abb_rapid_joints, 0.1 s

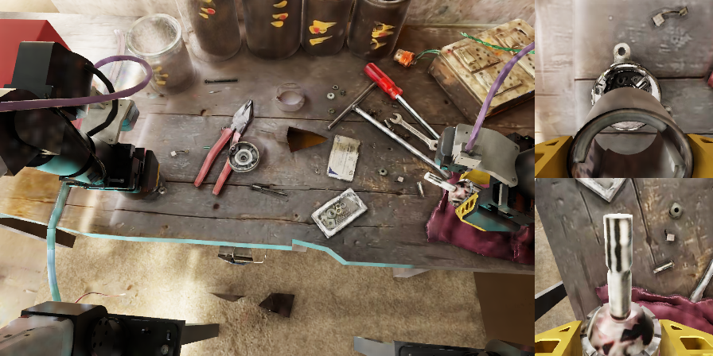R joints -6 78 57 -67 -19 -81, 228 -230 123, 7 33 -94, 97 -26 -2, 40. L joints 0 72 46 -49 0 0, 243 263 91, 24 0 -97, 0 -100 0, 59. Camera 54 3 547, 39 8 -92, 9 -100 -5
T_ROB_R: MoveAbsJ [-6.3,78.0,56.7,-66.6,-19.4,-80.8], vmax, fine, tool0;
T_ROB_R: g_MoveTo 39.6;
T_ROB_L: MoveAbsJ [0.2,72.5,45.8,-49.4,-0.1,0.4], vmax, fine, tool0;
T_ROB_L: g_MoveTo 58.5;

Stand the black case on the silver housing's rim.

T_ROB_R: g_MoveTo 0.0;
T_ROB_L: MoveAbsJ [0.2,73.7,45.8,-44.4,0.0,0.3], vmax, fine, tool0;
T_ROB_L: g_MoveTo 48.6;
